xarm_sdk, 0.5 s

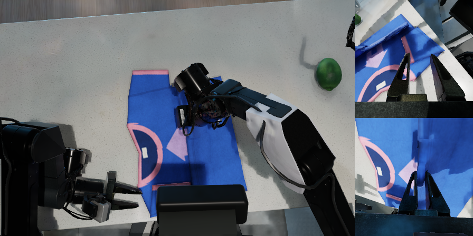R 372 -6 70, 5 26 -97, 15 -96 -25, 12. L 181 128 57, -10 -95 -30, -88 23 -42, 29. Camera 141 30 1014, 25 0 -97, -1 -100 0
right.set_servo_cartesian([371.7, -6.0, 69.6, -165.7, -4.9, 7.8])
right.set_gripper_position(97)
left.set_servo_cartesian([181.4, 128.2, 57.1, -125.9, -59.2, -154.3])
left.set_gripper_position(243)

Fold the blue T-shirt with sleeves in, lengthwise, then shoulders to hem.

right.set_servo_cartesian([388.2, -94.4, 151.5, -162.5, -5.1, 7.0])
right.set_gripper_position(0)
left.set_servo_cartesian([181.6, 128.4, 57.1, -125.9, -59.2, -154.3])
left.set_gripper_position(252)
